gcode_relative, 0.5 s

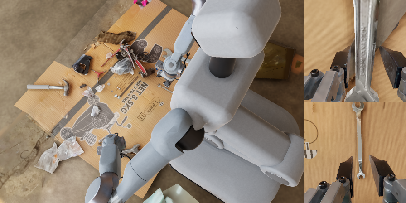R 195 -120 70, -1 1 -100, 0 -100 -1, 23. L 228 371 27, -3 3 -100, 71 -70 -4, 37. Camera 16 368 1450, 15 -24 -96, -85 -53 0

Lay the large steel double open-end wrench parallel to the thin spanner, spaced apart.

T1 G91 G1 X0.0 Y0.0 Z0.0 A0.0 B0.0 C0.0 S23.3
T2 G91 G1 X0.1 Y0.3 Z-0.8 A0.0 B0.0 C0.0 S0.0
